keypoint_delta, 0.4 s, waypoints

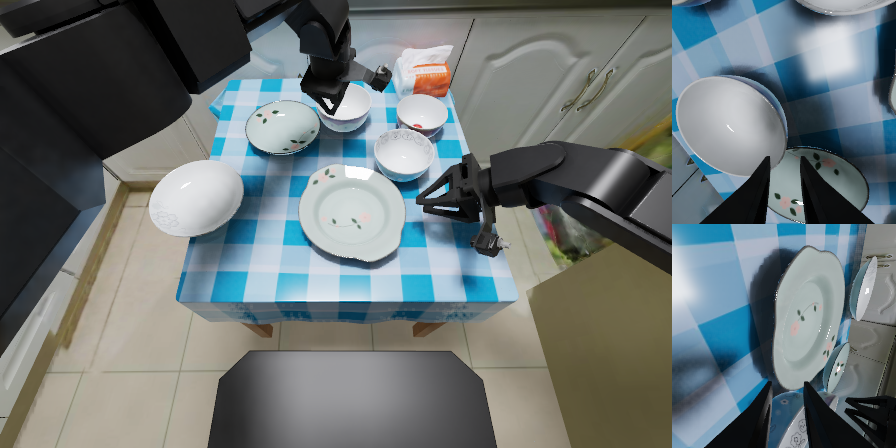R 146 415 271, -76 63 14, -63 -77 10, 24. L -10 392 484, 6 98 17, -34 18 -92, 23. Base. Camera 489, -1 87 49, 100 1 0

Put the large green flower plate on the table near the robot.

R464544505501503496496496498 L500500500499500496502499504 B500500500
